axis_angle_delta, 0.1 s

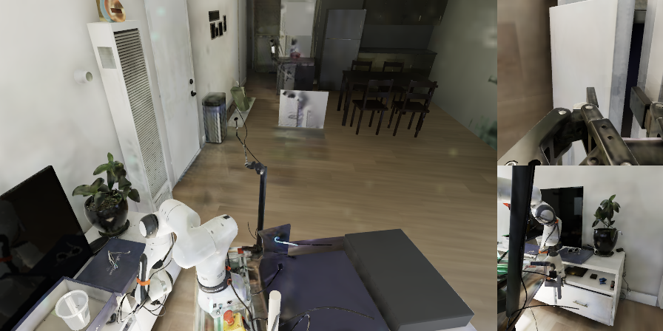R 405 -290 285, 35 -10 -93, 89 -29 36, 36. Camera -61 712 1743, -11 -85 -52, -99 13 0

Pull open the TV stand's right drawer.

position: 1.0 -0.5 -1.1; rotation: -0.64 -0.68 -0.36 1.7; gripper: 3.5
